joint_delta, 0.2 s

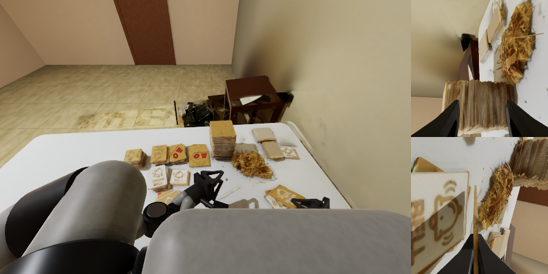R joints 54 15 57 -129 -55 -82 -22, 259 -262 64, 67 56 -49, 37 32 87, 3. L joints 13 76 -52 -144 -63 9 13, 315 9 136, 63 -75 -20, -31 0 -95, 39. Torso joints 609. Base. Camera 66 59 603, 69 0 -72, 0 -100 0

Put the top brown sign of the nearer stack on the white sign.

R494493494505460499537498 L500500500500500500500501 B500500500
